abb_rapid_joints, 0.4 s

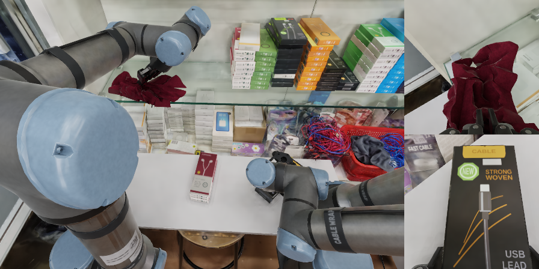R joints -19 -70 -158 -57 62 121, 294 -251 23, 36 -38 -85, -72 -69 0, 88. L joints -103 -98 -93 -84 134 -73, 522 246 318, 9 69 -72, 87 -41 -29, 10. Camera -119 -6 773, 66 4 -75, 4 -100 -2
T_ROB_R: MoveAbsJ [-19.5,-70.3,-158.1,-57.0,62.2,120.6], vmax, fine, tool0;
T_ROB_R: g_MoveTo 87.6;
T_ROB_L: MoveAbsJ [-102.5,-97.7,-93.4,-84.0,134.0,-72.9], vmax, fine, tool0;
T_ROB_L: g_MoveTo 9.9;

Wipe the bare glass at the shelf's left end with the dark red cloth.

T_ROB_L: MoveAbsJ [-101.2,-97.5,-93.3,-84.5,133.5,-73.6], vmax, fine, tool0;
T_ROB_L: g_MoveTo 0.2;
